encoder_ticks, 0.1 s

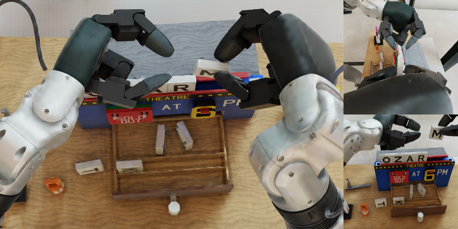R joints -73 -27 19 5 -53 72 72, 377 -63 326, 10 81 -58, 99 -6 8, 12, tips -25 70 123, -25 90 121, -58 39 54. L joints -74 41 -37 13 -64 49 14, 383 1 315, -5 -98 -18, 100 -6 6, 21, tips 13 66 125, 12 89 123, 46 35 50. Camera 144 -8 880, 31 0 -95, 2 -100 0
1223,1740,2262,2108,1446,2867,2865,12,-25,70,123,-25,90,121,-58,39,54,1206,2509,1631,2192,1320,2602,2209,21,13,66,125,12,89,123,46,35,50

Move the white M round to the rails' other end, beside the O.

1222,1740,2262,2109,1445,2867,2865,0,-25,70,123,-25,90,121,-58,39,54,1219,2506,1657,2178,1303,2588,2225,26,13,67,125,12,88,123,46,35,50
